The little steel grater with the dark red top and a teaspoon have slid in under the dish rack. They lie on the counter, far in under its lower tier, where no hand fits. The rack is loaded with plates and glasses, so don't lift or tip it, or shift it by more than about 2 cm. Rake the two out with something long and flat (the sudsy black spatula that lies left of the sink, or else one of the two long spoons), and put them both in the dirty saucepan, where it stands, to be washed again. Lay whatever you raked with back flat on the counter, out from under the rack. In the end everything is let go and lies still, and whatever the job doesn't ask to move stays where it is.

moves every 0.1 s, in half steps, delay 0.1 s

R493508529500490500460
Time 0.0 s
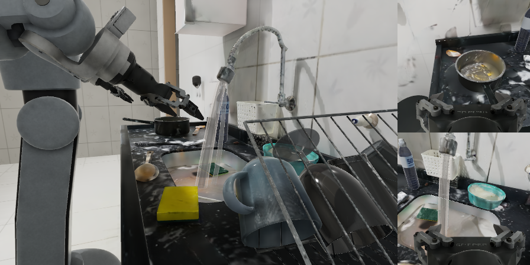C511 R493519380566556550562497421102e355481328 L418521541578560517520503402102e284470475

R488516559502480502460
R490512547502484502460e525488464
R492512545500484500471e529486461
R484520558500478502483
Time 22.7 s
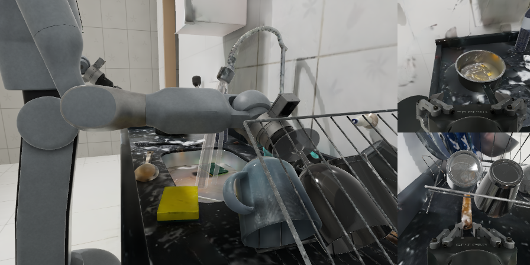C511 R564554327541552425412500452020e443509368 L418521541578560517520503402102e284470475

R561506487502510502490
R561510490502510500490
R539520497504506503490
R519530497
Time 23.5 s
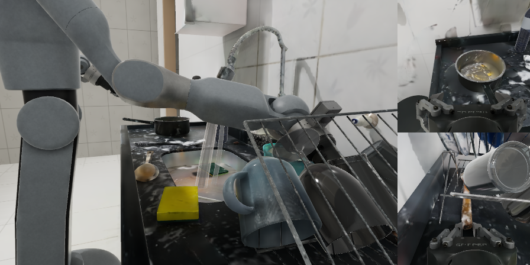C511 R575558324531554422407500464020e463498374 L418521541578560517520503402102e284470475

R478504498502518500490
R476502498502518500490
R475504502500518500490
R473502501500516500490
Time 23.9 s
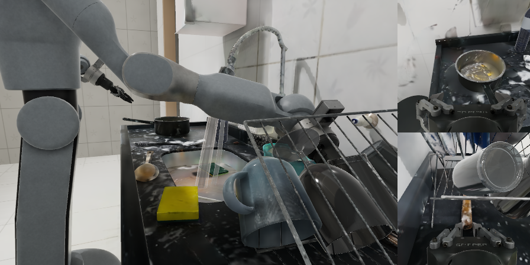C511 R570558322520554418403501478020e467493377 L418521541578560517520503402102e284470475

R471504503502516502490
R469502503502516500490
R468500507502514500490
R468502509500512500490
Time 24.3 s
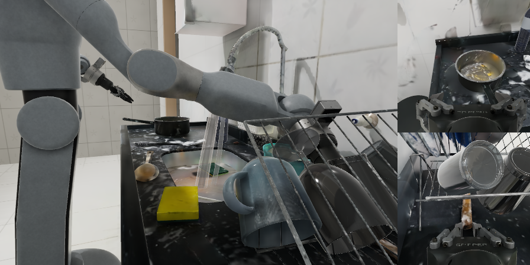C511 R565558322511554417401501487020e469492378 L418521541578560517520503402102e284470475

R464502510500510500490
R463504512500508500490
R474504510
R480502511e478518519
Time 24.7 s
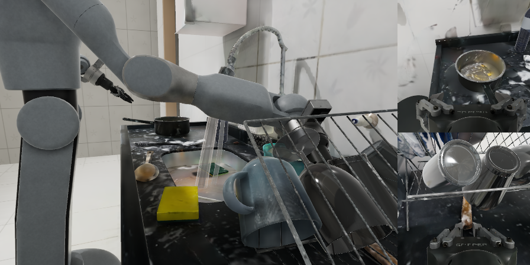C511 R558558323506554416400501493020e465495379 L418521541578560517520503402102e284470475

R482502511e476518520
R481508517
R484504511
R486502510
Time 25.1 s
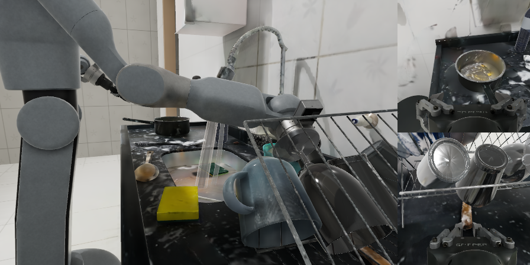C511 R555558325506554416400501493020e461499381 L418521541578560517520503402102e284470475

R486502510502498500490
R486502510
R486502508
R493502505e493504517
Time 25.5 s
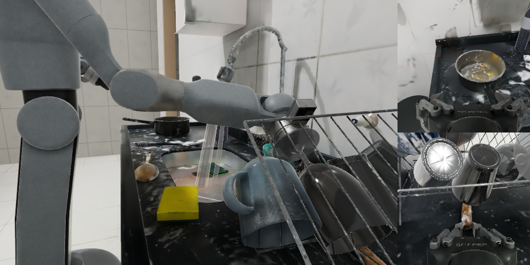C511 R553558326507554416400501492020e458501382 L418521541578560517520503402102e284470475

R495504503e497500516
R497508506
R499502504
R499502504
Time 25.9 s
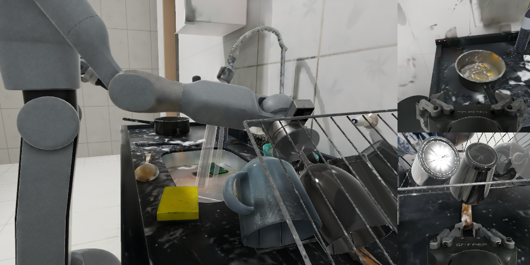C511 R552558326507554416400501492020e457501383 L418521541578560517520503402102e284470475

R499502504
R501500504
hold
hold
